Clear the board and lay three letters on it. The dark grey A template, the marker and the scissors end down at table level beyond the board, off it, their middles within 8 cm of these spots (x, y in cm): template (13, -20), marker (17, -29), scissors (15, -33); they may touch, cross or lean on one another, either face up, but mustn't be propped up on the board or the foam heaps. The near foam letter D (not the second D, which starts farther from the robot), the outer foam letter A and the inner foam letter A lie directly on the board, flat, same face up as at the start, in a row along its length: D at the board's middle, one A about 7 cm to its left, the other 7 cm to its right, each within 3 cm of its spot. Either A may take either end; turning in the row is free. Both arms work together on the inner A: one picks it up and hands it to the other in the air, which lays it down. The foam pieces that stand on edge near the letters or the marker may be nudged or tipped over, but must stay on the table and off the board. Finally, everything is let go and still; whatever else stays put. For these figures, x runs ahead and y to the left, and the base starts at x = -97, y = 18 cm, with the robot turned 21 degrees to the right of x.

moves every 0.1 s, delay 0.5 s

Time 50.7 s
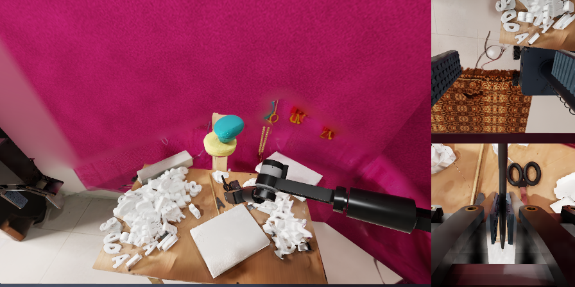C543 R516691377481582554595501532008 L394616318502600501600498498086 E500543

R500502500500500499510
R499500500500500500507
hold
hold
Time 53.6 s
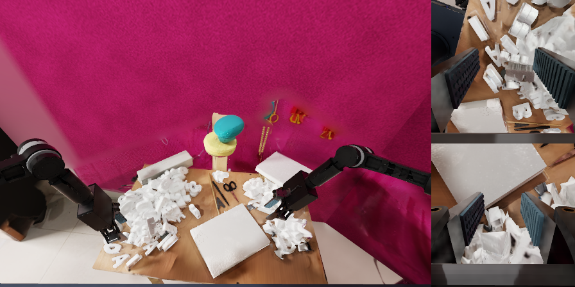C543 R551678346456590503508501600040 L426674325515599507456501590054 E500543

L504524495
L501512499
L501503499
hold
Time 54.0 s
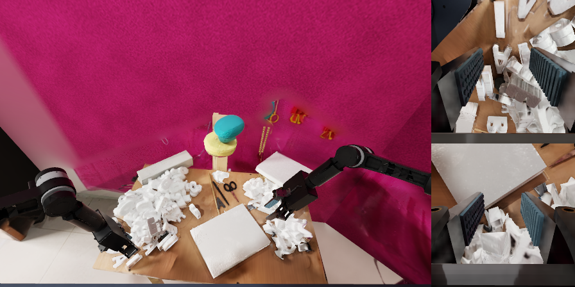C543 R551678346456590503508501600040 L431688318513598514426500568047 E500543

hold
L503504501499500501485
L506507502498500502485
L509508502497500502475
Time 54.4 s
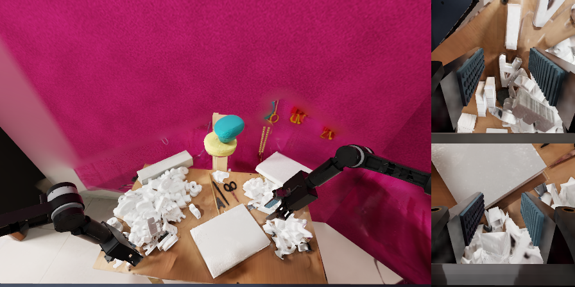C543 R551678346456590503508501600041 L432694316513598514426501567046 E500543

L509508502497500502489
L508508502498500502490
L508508502
L505505501
L502501500
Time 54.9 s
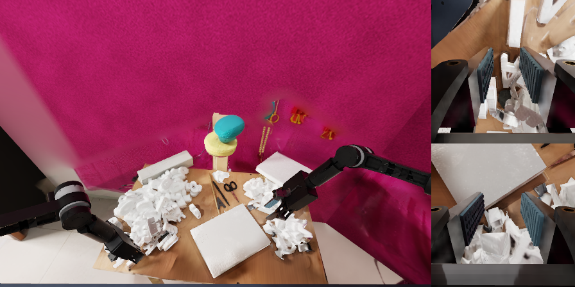C543 R551678346456590503508501600040 L434696317512599512426501567026 E500543

hold
hold
L499500500
L498500500
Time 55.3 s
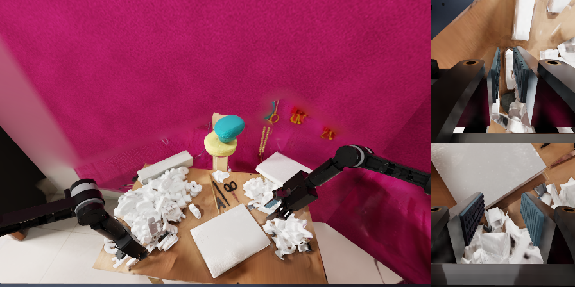C543 R551678346456590503508501600040 L437699318509599510426500567014 E500543

L497501500
L498501500
L498500500
L498500500
L499501500
L500502500
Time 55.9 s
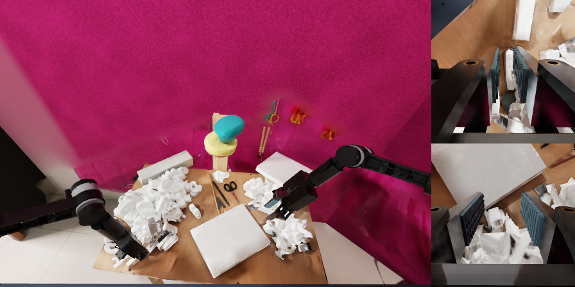C543 R551678346456590503508501600041 L437699318509599510425500567014 E500543

L500502500
L500502500
L500502500
L500502500
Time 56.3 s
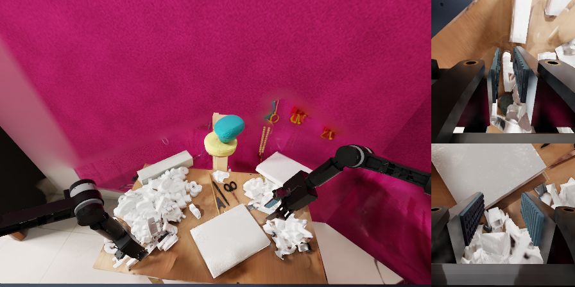C543 R551678346456590503508501600040 L436700318509599510425500566014 E500543

L500502500
L500502501
L500501501
L500502500
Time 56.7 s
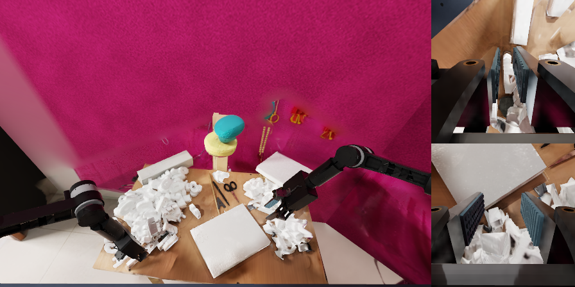C543 R551678346456590503508501600041 L436700318509599510425500566014 E500543

L501502500
L500502500
L500502500
L500502500
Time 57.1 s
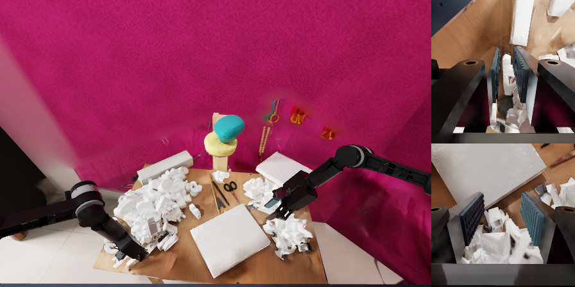C543 R551678346456590503508501600041 L436701319509599510425500566014 E500543

L500502500
L501502500
L500502500
L500502500
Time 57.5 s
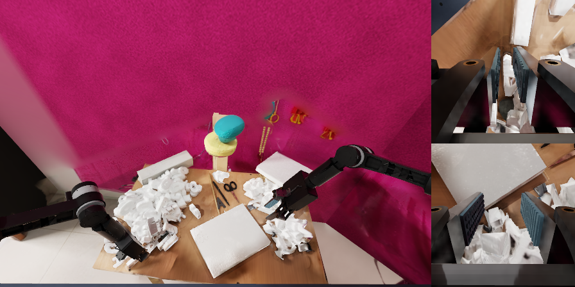C543 R551678346456590503508501600041 L436702318509599510425500566014 E500543

L500502500
hold
L500501500
L500502500
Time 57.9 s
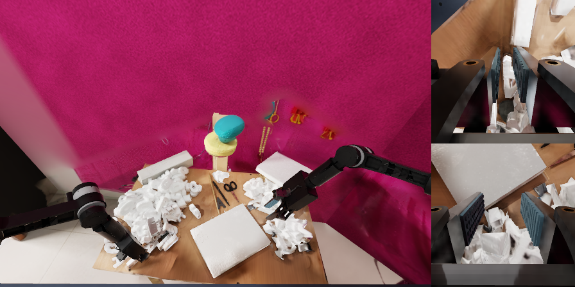C543 R551678346456590503508501600041 L436703319509599510425501566014 E500543

hold
hold
hold
hold
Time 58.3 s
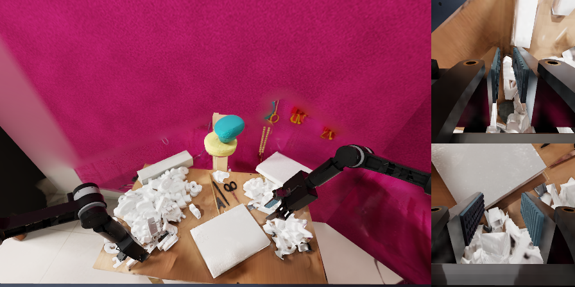C543 R551678346456590503508501600041 L436704319509599510425500566014 E500543

L500500500500500500492
L500499500500500500492
L500500500500500500495
hold
hold
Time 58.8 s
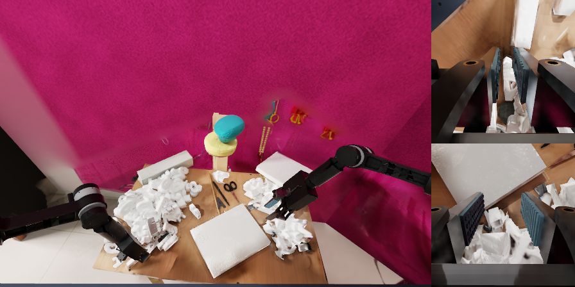C543 R551678346456590503508501600041 L436704319509599510425500566014 E500543

hold
L501495498
L503491497
L501484496
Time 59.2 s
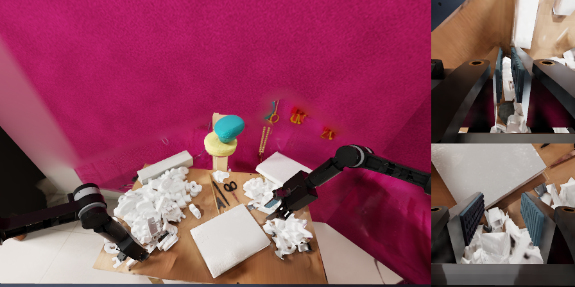C543 R551678346456590503508501600041 L436704319509599510425501566009 E500543

L499478497
L498478498
L498479498
L498488499
L499497500
hold
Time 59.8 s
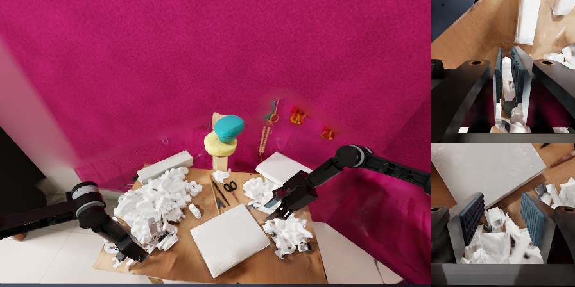C543 R551678346456590503508501600041 L437698317509599510426500567009 E500543

hold
R489501494500500501500 L503491498500503500495
R479503489 L507482496500506500506
R467504484500497504500 L520480491500514500500
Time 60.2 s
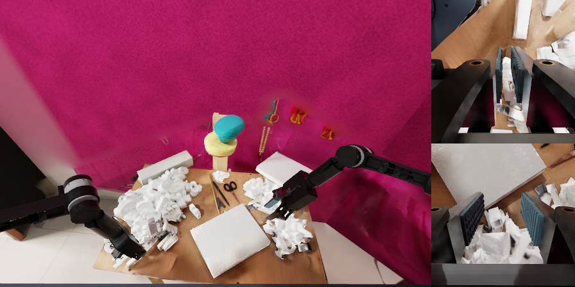C543 R551678346456590503508501600041 L437693317509599510426500567009 E500543

R459506478500495506500 L531482486500521500500
R451507474500494507500 L543487488500525499500
R443508471500493508500 L551490491500528499500
R440509471499494508500 L550496500500523499500
R440509473499494508500 L546500509500516500500
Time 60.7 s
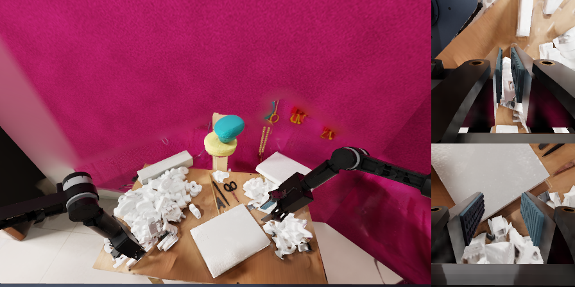C543 R543678343454589503506500600041 L440688315510599509433500575009 E500543

R445508479500494506500 L538502512500508500500
R448508482499495505500 L533503513
R456507488499498503500 L525503511
R462506491 L519503509
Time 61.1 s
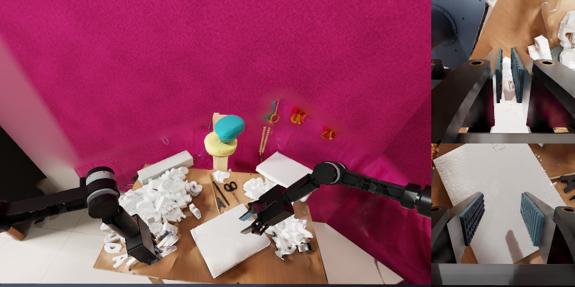C543 R520681331444583498497500600041 L459683311514599504466501594009 E500543

R471504494 L511501504
R478503496 L504500500
R489502499
R496500499
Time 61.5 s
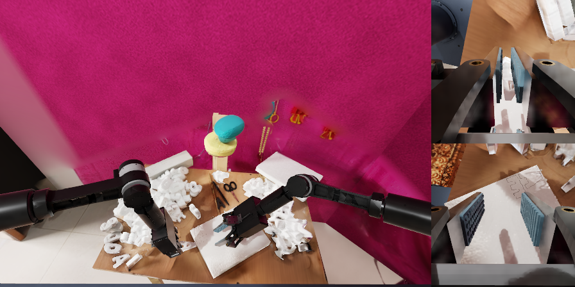C543 R498685324438579494491501600041 L472685317514599504472500596009 E500543

hold
hold
R496501499
R492501497501499500500
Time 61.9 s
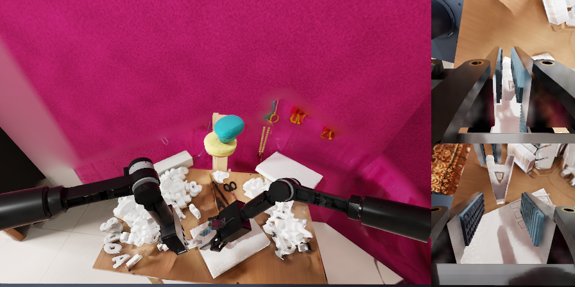C543 R488686323438578494490501600041 L475685318514599504472500596009 E500543

R494500498501499500471
R499500499500500500471
R500500500500500500480
R500500500500500500494
R500500500500500500494
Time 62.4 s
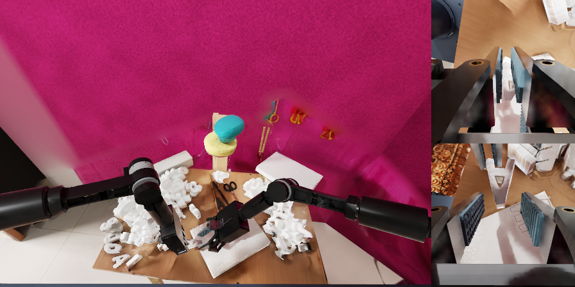C543 R487687322438578494490500600041 L475685318514599504472500596009 E500543

R500499500500500500493
hold
hold
R500500500500500500504
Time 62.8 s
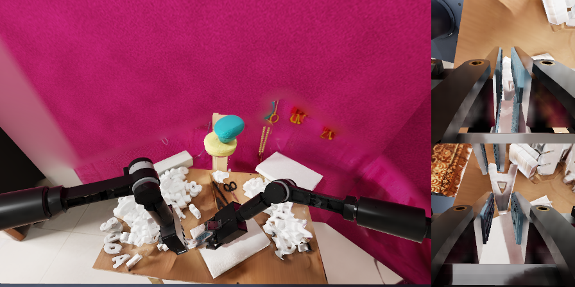C543 R486687322438578494490500599019 L475685318514599504472500596009 E500543

hold
R500500500500500500506 L500500500500500500514
L500500500500500500505
hold
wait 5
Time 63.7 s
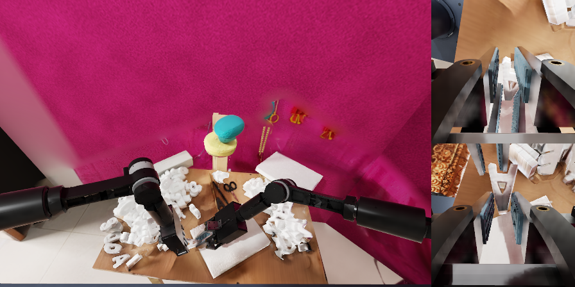C543 R486687322438578494490500600019 L475685318514599504472500596016 E500543

L491498498
L483496495
R510500505 L475494493
R520501509 L470492492
R531503515500502500500 L471491493
R538503519499503500500 L475491494
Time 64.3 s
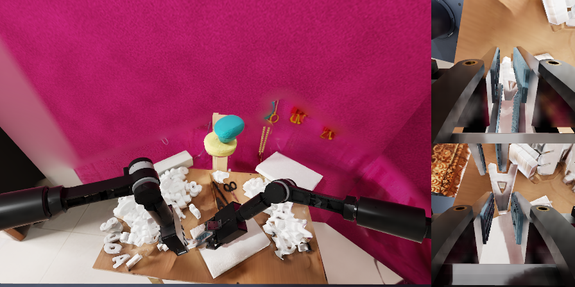C543 R486687322438578494490500600019 L474685317514599504473500596014 E500543

R547503523499503500500 L486495497
R552504525500504500500 L495499500
R553504526500504500500
R552504525500504500500
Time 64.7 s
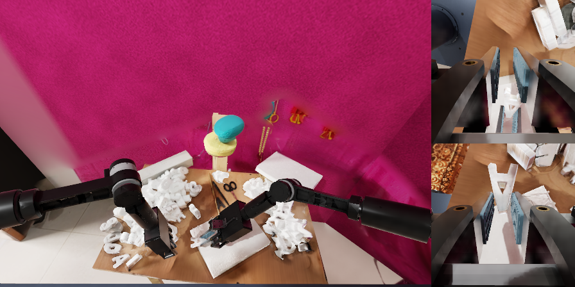C543 R494688325438579494491500600019 L463682314514599504472500596014 E500543

R546505522499504500500
R540506519499503499500
R530508515
R524510512
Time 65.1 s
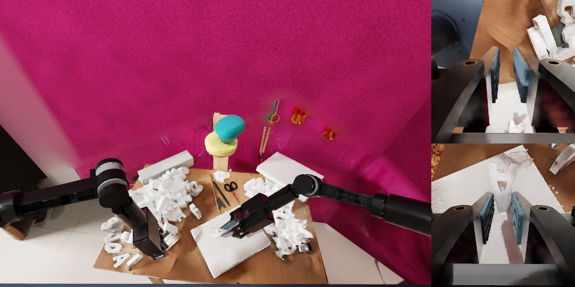C543 R512689333438578496494500600019 L459681314514599504472500596014 E500543

R514511506
R506512503
R501507500500501501514
R499502499500501501510
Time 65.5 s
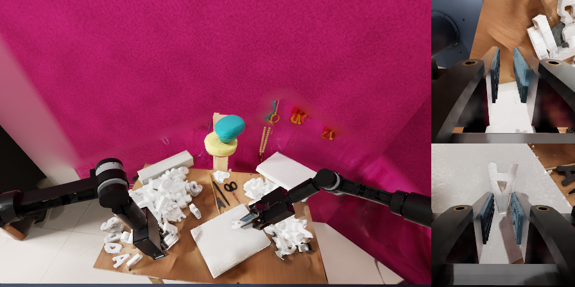C543 R530691342438579498498500600019 L459681314514599504472500596014 E500543

R500500500500500500507
hold
hold
hold
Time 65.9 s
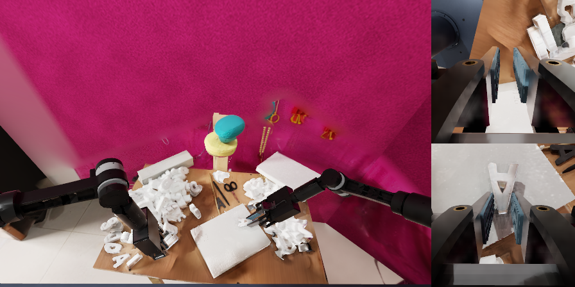C543 R535696345438579499499500600020 L459681313514599504472500596014 E500543

hold
R507494501 L491501504500498500500
R515488501 L481502508500496500500
R523481502500502495506 L470504512501487499509
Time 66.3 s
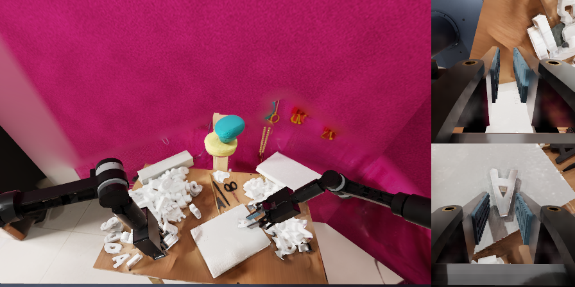C543 R535696345438578499500500600028 L459681314514599504472500596014 E500543

R526475503500504490506 L464505515501478498509
R527472505501504488513 L458506516501472498520
R526472505501504488510 L455507517502469498516
R522476504501503491507 L453508516502470498524
R519478504501502494500 L452508514503469498516
R510488503500501497500 L452510510503469498524
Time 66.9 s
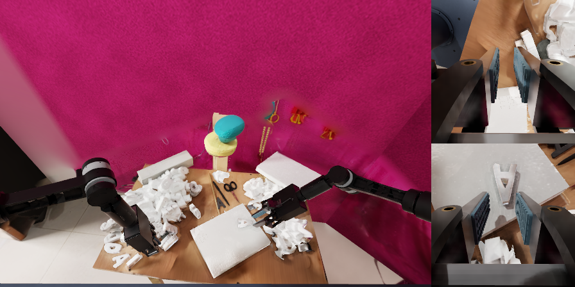C543 R543689345444583500503502600032 L449682318514599507455500589020 E500543

R503496502 L452512507503469499516
L454515499503470500523
L458518492503472500516
L466520492502480500517
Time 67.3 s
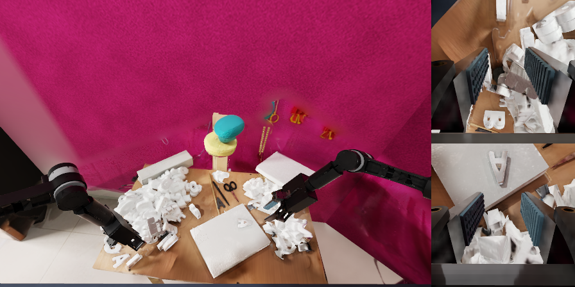C543 R552679346455589503508501600040 L430685325512598516419500559046 E500543

L473522494501489500510
L485521499500495500506
L494519503
L500511502
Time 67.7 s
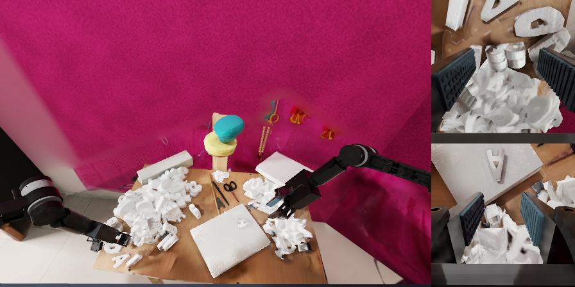C543 R553677347456590503508500600040 L411691326505597525401500517070 E500543

L501503500
hold
hold
hold
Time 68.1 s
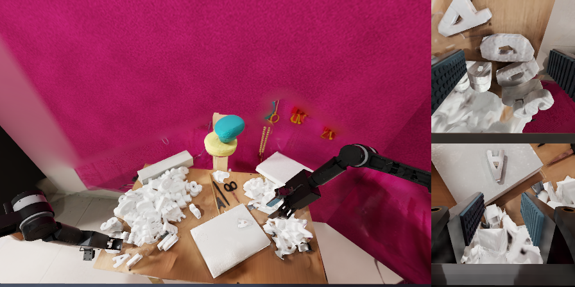C543 R553677347456590503508500600040 L404700325502597525400500507078 E500543

L501505500
L502509500
L501510501
L501509502
L501506501500500500478
L501502500500500500478
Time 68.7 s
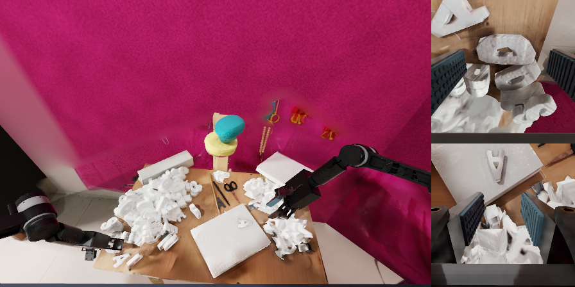C543 R553677347456590503508500600040 L404702325502597525400500507078 E500543

L500500500500500500483
L500500500
L500500500
L501493499500500500505
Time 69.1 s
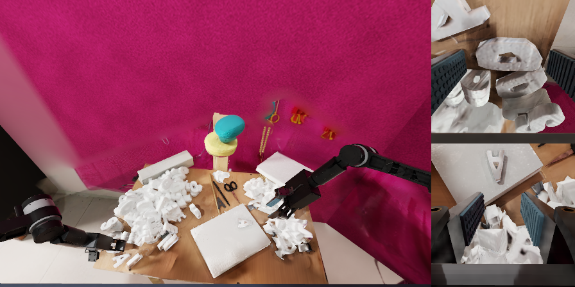C543 R553677347456590503508500600040 L404705326502597525400500507074 E500543

L500491500
L500495500
hold
hold
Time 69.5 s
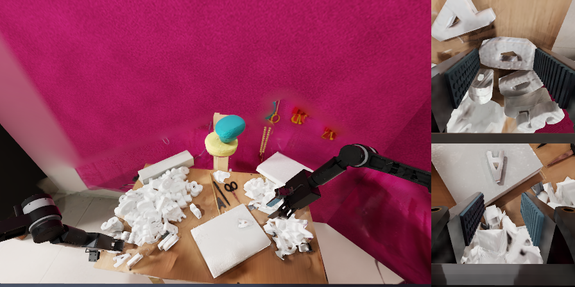C543 R553677347456590503508500600040 L405704325502597525400501506057 E500543

hold
L499499498498500500521
L498499496496500500521
L498500496496500500516
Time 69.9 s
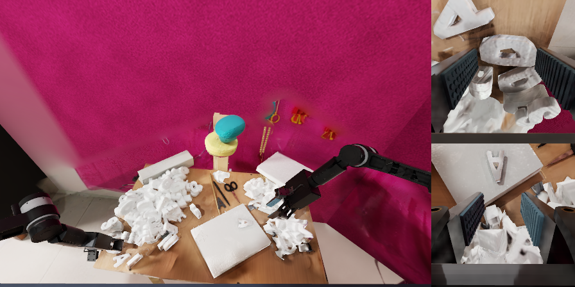C543 R553677347456590503508500600040 L405702325502597526400500506059 E500543

L498501496496500500505
L499504499
L500508501
L500509501
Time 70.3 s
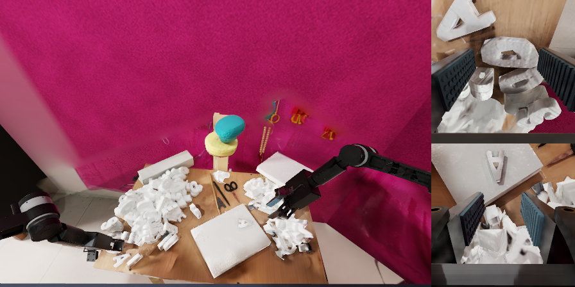C543 R553677347456590503508500600040 L404702324502597523400500506075 E500543

L501509501
L501505501
hold
hold
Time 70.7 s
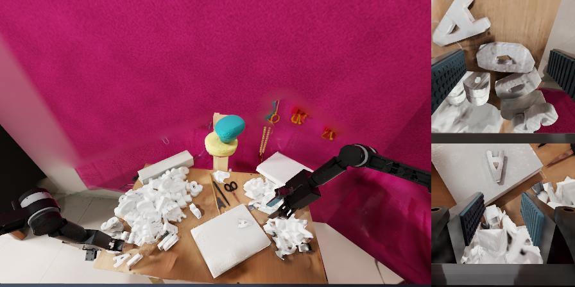C543 R553677347456590503508500600040 L404703324502598519400501506079 E500543

hold
L500500500500500500479
L500500500500500500479
L500500500500500500484
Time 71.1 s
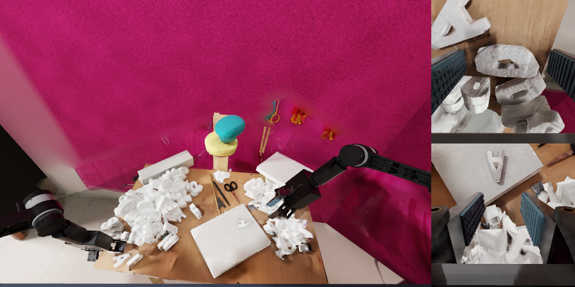C543 R553677347456590503508500600040 L404705324502598519400501507079 E500543

L500499500
L499497499
L499498500
hold
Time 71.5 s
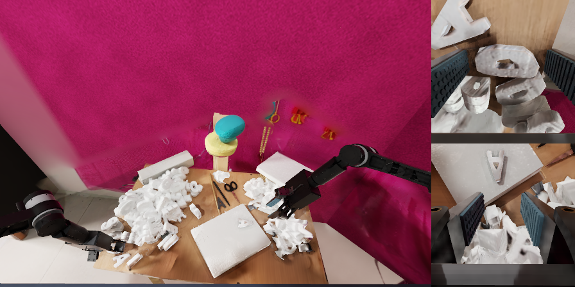C543 R553677347456590503508500600040 L404705324502598519400501506062 E500543

L499492498
L499484497
L499479496
L499478496
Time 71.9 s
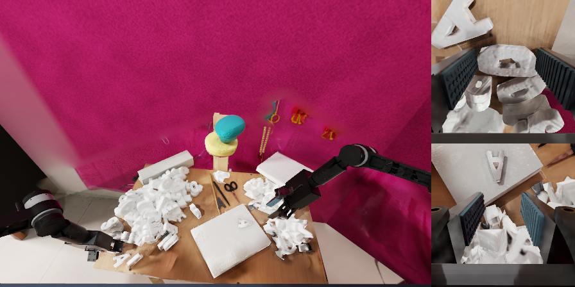C543 R553677347456590503508500600040 L405704324502598519400501506059 E500543

L499487498
L499496500
hold
hold
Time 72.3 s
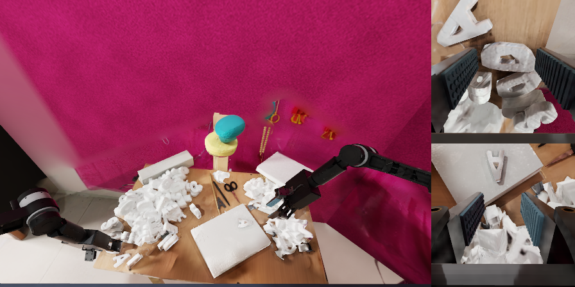C543 R553677347456590503508500600040 L404699323502598519400501506059 E500543

hold
L500505501497500500509
L499509503495500500509
L500511504494501501516
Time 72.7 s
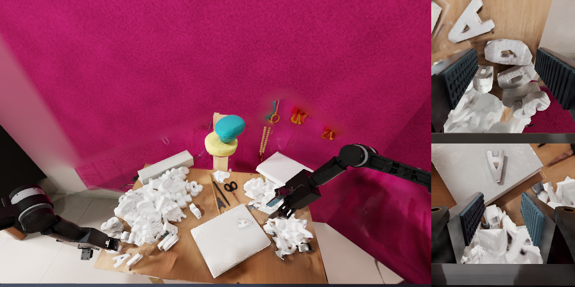C543 R553677347456590503508500600040 L404696322502598519400501506059 E500543

L500511504494501501512
L501511504494501500512
L500511503493501500507
L500511502495501500505
L501511502
L501511501
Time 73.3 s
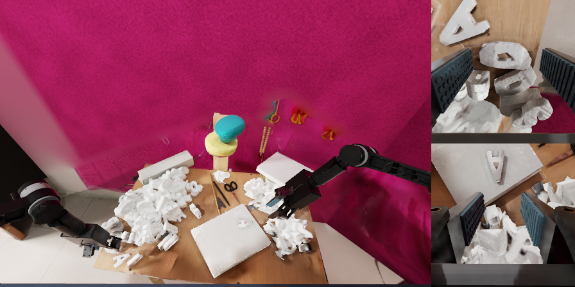C543 R553677347456590503508500600040 L403700323501599511400500507072 E500543

L501510500
L500506500
L500502499
hold
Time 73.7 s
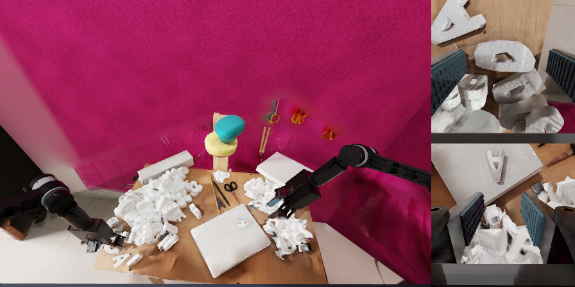C543 R553677347456590503508500600040 L403704325501600505400500509078 E500543

hold
hold
L500500501500500500480
L500500501500500500480
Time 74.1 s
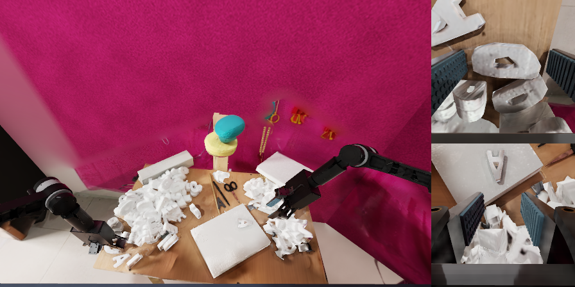C543 R553677347456590503508500600040 L403707325501600504400500508078 E500543

L500500500500500500484
L500500500500500500494
L500500500500500500494
L500500500500500500494
L500492499
